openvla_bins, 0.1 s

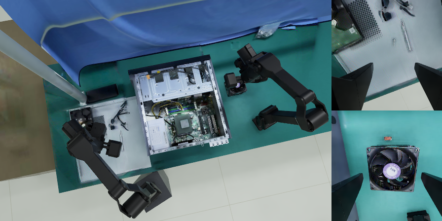R 341 -129 1092, -11 19 98, 97 -19 14, 86. L -265 144 981, 2 14 99, 98 20 -5, 60. Camera 1140, 1 -17 -99

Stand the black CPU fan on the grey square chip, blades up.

127 128 129 128 128 128 253 128 128 128 128 128 128 178
